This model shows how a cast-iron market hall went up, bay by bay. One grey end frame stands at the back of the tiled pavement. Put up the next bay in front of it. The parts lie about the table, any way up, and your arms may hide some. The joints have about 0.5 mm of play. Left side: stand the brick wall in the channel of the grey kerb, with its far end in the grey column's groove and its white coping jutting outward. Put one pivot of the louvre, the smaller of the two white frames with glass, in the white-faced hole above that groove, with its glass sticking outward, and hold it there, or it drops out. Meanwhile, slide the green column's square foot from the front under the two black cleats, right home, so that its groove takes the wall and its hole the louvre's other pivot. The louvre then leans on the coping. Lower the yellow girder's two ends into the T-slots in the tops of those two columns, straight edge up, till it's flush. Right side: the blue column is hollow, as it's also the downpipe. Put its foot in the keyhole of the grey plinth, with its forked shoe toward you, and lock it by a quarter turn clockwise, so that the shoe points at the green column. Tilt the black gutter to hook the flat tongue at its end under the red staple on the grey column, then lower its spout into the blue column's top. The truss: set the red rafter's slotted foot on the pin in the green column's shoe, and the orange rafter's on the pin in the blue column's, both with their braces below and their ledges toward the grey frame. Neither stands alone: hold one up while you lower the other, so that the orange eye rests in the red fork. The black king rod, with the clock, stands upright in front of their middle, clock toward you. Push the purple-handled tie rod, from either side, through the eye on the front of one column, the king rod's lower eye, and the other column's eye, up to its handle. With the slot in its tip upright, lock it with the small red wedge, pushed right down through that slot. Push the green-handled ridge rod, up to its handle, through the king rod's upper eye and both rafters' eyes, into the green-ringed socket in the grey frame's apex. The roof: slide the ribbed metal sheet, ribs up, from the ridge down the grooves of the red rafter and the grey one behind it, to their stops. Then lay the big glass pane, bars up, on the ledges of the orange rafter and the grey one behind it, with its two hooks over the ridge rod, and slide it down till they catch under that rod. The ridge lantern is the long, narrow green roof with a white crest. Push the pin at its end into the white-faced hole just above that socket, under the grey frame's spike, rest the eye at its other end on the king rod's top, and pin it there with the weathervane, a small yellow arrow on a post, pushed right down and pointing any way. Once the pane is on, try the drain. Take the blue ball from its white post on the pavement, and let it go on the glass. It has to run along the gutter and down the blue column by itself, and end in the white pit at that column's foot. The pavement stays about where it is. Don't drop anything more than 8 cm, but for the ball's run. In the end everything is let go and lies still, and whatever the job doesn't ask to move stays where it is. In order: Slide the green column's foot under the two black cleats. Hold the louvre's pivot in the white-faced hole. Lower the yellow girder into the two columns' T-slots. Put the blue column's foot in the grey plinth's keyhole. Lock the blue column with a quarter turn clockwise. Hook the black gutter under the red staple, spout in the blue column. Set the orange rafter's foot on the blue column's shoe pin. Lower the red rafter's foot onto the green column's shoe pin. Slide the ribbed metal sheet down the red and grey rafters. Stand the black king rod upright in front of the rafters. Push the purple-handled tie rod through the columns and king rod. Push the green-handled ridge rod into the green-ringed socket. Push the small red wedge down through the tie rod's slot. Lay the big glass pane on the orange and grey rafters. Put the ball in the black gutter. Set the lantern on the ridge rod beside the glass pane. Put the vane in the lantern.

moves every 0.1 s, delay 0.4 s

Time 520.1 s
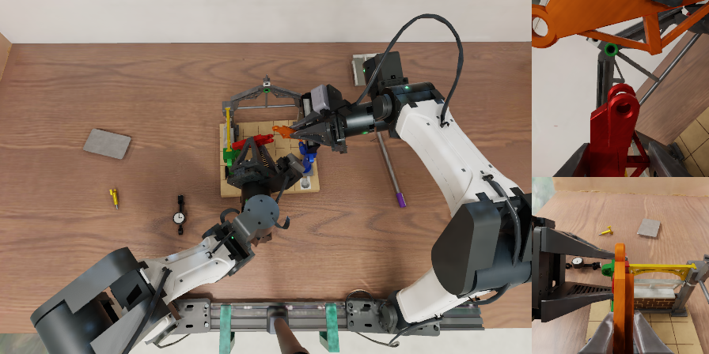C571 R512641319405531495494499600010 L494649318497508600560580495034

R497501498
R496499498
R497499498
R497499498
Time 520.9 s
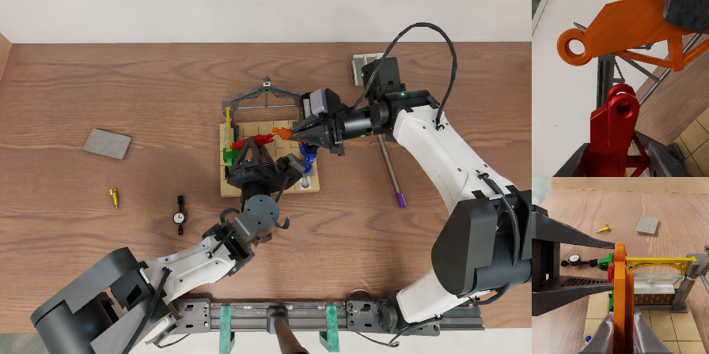C571 R512644319405531496496499600010 L494649318497508600560580495034

R497498498
R497498498
R496498498
R496498498
R497498498
R498498498
R498497498
R498497498
R498495497503500500491
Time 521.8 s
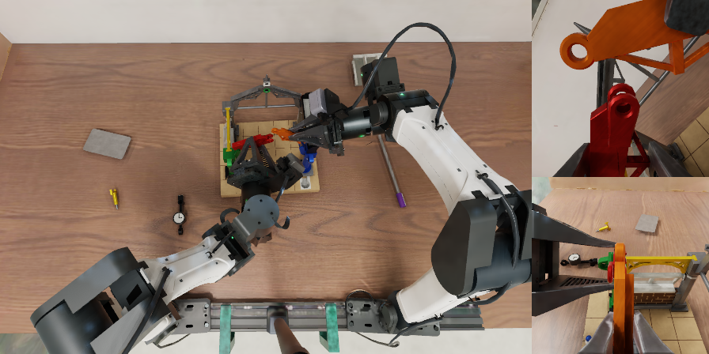C571 R512644319405532496496500600010 L494649318497508600560580495034

R498493497503500500491
R498495497
R498495498501499500491
R498496498
R497495498
R497495499
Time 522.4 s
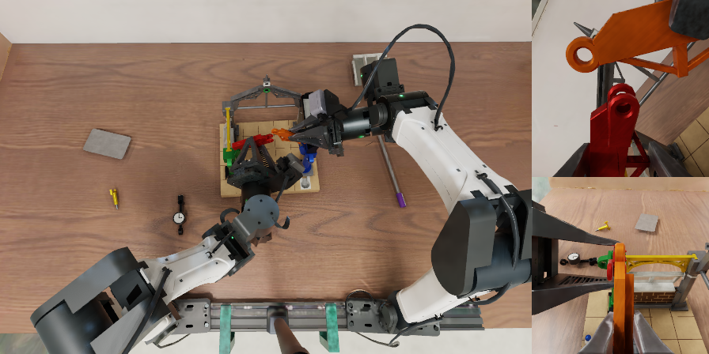C571 R512644319405531496496500600010 L494649318497508600560580495034

R497495498
R498495498
R498495498
R497495498
R497495499
R498495498
R498495498
R497495498
R497495499
R498495499
R498490499504499500491
R497484500506499500491
R497488500505499500491
R497491499504499500491
R497494499503499500491
R498496498502499500491
R498496498
R497495498
R497495498
R498495498
R498495498
R497495498
R498495498
R498495498
R497495498
R497495498
R497495498
R498495498
R498495498
R498496498
R498495498
R499498498
R499501498501500501491
R500504498
R501506498
R502505498
R503507499
R503510500
